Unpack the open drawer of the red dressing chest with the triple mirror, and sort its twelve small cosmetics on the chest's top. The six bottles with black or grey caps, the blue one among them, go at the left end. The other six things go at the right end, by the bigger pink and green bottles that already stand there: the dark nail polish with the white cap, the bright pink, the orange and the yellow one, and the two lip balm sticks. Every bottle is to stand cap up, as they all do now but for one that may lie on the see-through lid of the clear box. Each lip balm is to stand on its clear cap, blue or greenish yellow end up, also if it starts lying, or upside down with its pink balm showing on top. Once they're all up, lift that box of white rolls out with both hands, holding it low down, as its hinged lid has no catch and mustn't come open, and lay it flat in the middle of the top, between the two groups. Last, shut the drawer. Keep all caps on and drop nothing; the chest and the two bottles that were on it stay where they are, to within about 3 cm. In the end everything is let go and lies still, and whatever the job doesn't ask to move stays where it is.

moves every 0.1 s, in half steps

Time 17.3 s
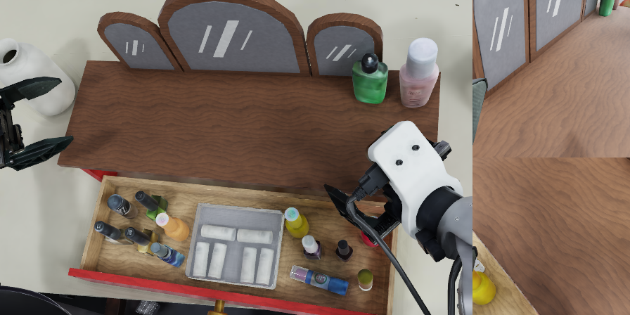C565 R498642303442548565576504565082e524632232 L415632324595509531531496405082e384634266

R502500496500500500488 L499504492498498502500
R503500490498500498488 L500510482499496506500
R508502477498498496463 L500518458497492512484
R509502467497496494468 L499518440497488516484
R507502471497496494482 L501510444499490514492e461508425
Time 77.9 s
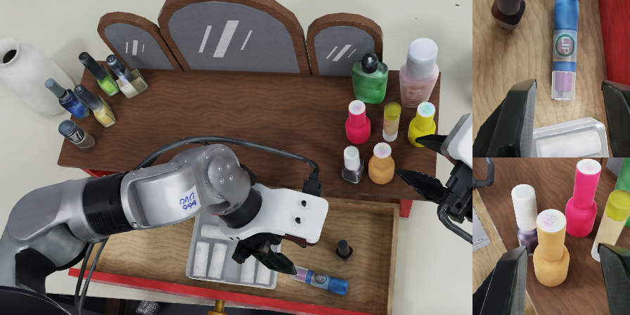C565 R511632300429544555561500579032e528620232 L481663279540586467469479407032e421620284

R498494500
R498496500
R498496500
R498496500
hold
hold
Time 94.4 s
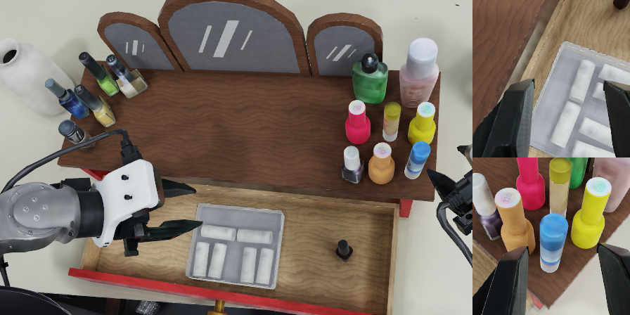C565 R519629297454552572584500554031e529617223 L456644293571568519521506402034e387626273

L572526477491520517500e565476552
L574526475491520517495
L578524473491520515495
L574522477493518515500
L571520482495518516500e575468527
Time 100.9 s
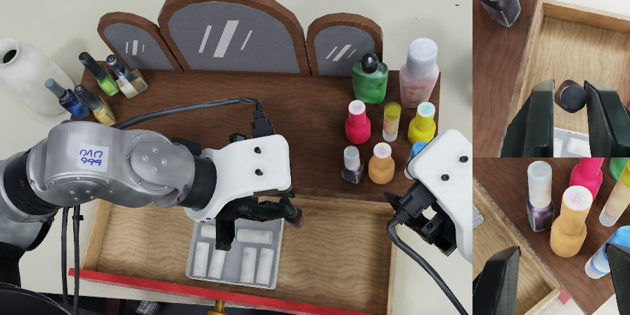C565 R509632294448559561574496567040e529615224 L483637289562578502504499400014e415609285

R438554480491466485500 L434494508498482482490
R440558481491464485500 L438498500496484482490
R442560481490466483500 L438490508498482480490
R444560481490466483500 L437490510498482480490
R444562479488466483500 L437490512500482482490
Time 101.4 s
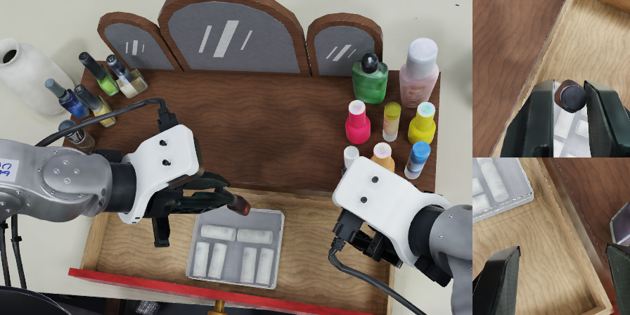C565 R495643290441570541553495584040e529613227 L466636294570571513522497403014e395614281

R444564479488466483500 L439490516501486486490
R445568475486466483500 L440490520501492490490
R447572473486466483500 L441494532502496498490
R447572471484468483500 L437496540503498506490
R453566472484470483500 L436500544501502510490
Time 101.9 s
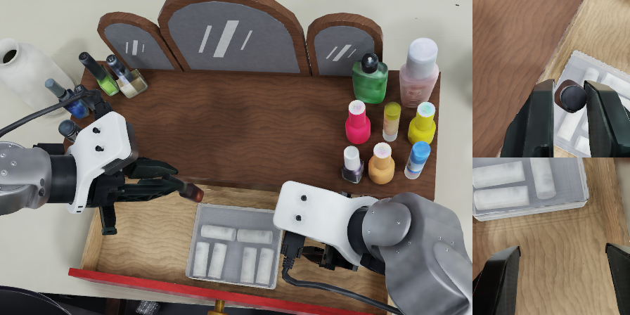C565 R482656287442579520527496596040e528616238 L450634300571568517528494404014e382613272

R459560474486474483500 L430504551499502514490
R466552477489476485500 L436506548499504516490
R476536484493484489500 L434508550500504518490
R487520489497490494500 L430512551500504518490
R493510493498494496500 L428514549500504518490
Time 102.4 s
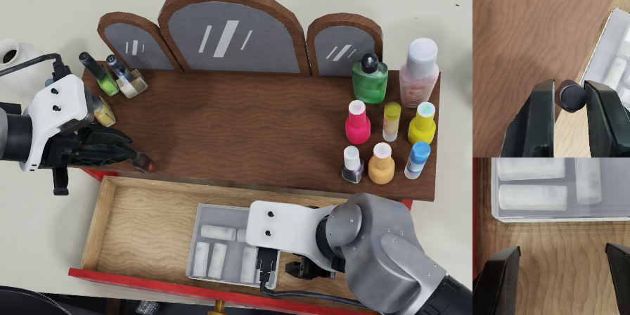C565 R476664284447584508516501599040e526621244 L436634310564575515526497403014e380608270

R492504497 L428516547500504520490
R492502499 L426520547500504520490
R494502499 L439518540500504518490
R494500501 L456522528499504514490
R494500501 L470526519499504510490
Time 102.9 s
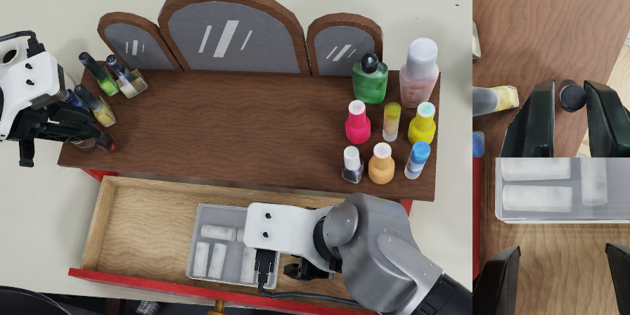C565 R476664283447585506515501599040e525621245 L424636318557581513524499403014e381606271

R496500500 L481524512501502506490
L490522505
L496516500500500502514
L498510500500500502514
L498506500500500502511
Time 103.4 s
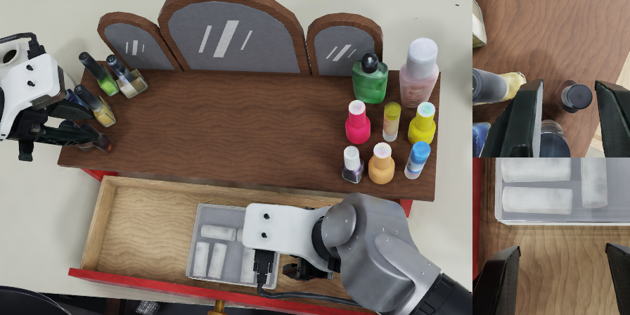C565 R475664283447585507514501599040e525621245 L422639319556582513523499403026e381607271

L498506498
L500506498
L500506498
L498506498
L498504500
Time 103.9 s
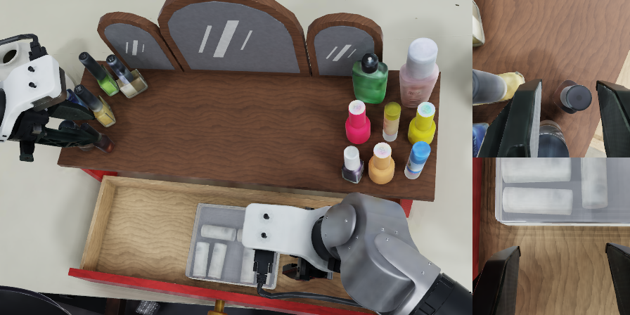C565 R475664283447585506514501599040e525621245 L422640319555582512523499403026e381607271

hold
L496494500
L496486498
L490474499
L486468499
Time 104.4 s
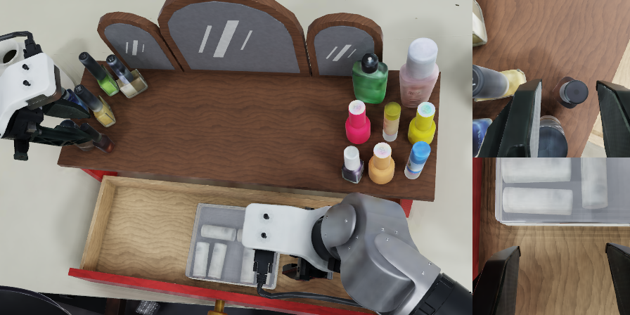C565 R475664283447585506514501599040e525621245 L421637319555582513523500403026e381606271

L486470499
L488476499
L490480499
L490482499
L492482499
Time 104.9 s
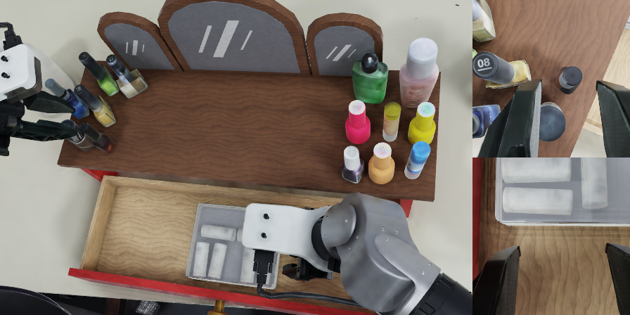C565 R475664283447585506514501599040e525621245 L419632318555583513523500403026e381603271

L492482499e500478496
L492484501e502478496
L496492498
hold
hold
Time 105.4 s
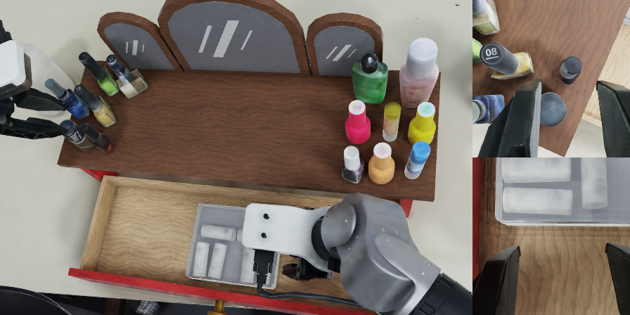C565 R475664283447585506514501599040e525621245 L417630318554583513523500403026e381601270

L502496500
L502496500
L502496500
hold
hold
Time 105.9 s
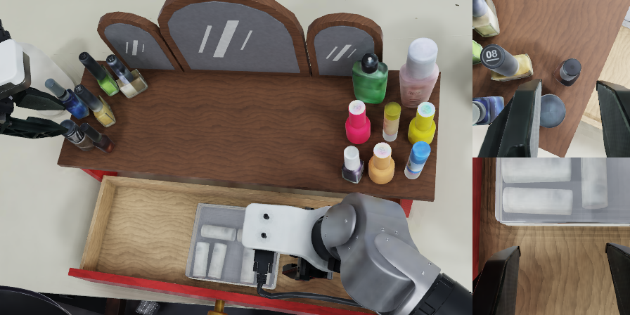C565 R475664283447585506514501599040e525621245 L418630318555583513523500403026e381600270

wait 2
L501500490500502500500
L504500480500504500500
L512506451500512502510
L518510430500516502510
L518510436500516502506
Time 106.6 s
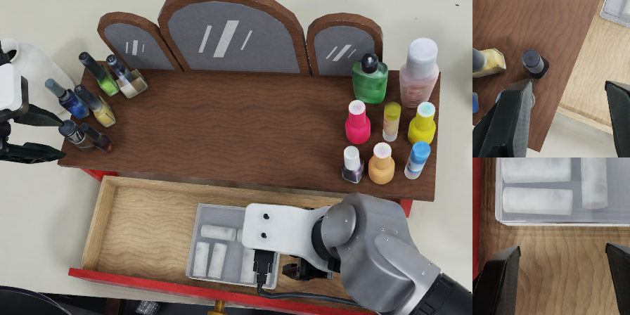C565 R475664283447585506514501599040e525621245 L418630310554583511518501402036e377600265

L529528445500518500500
L534546453502518500500
L532546455502518500500
L537548461502520500500
L539556466502518500500
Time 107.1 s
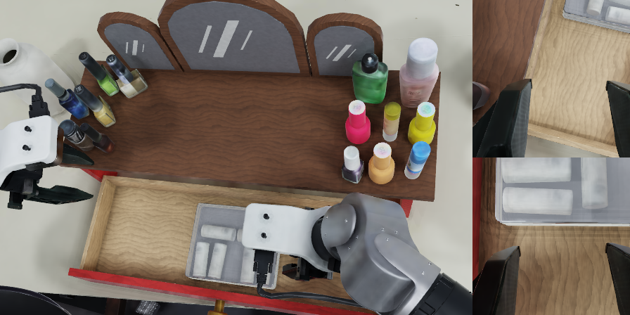C565 R475664283447585506514501599040e525621245 L424639301555584505506502400037e374602261

L539564466502518502500
L539568464502518502500
L539568466502518502500
L535566469502518502500
L522544480502512502500
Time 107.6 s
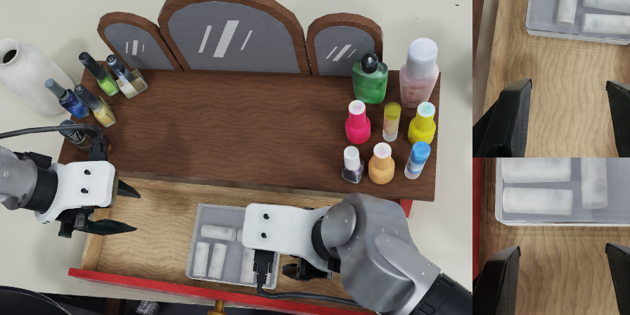C565 R475664283447585506514501599040e525621245 L433653294555584498494502400037e375607263

L514538483502510502500
L514536483502508502500
L518538480500510502500
L515532485502508502500
L511528487502508502500
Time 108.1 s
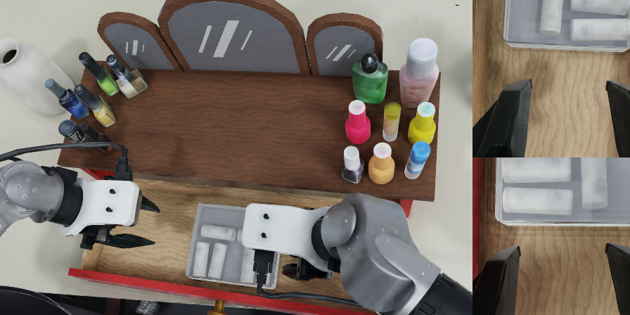C565 R475664283447585506514501599040e525621245 L436659291554584496488503401037e376610265

L507524489502506502500
L507520489500506502500
L507518489
L507518489500506502500
L507520489
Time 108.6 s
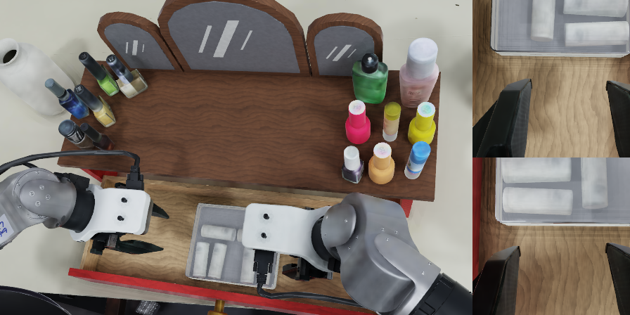C565 R475664283447585506514501599040e525621245 L438663290554584495485504401037e377612266

L505518491
L501512492
L499508494
L499506494
L498506496
L497506494
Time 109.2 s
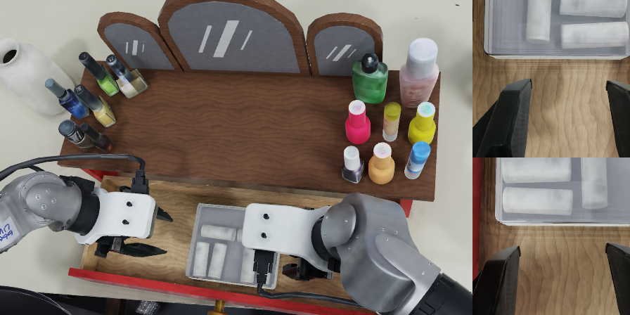C565 R475664283447585506514501599040e525621245 L438664289553584495484504401037e377612267

L500504496
L500502498
hold
hold
hold
R498512502 L504514500
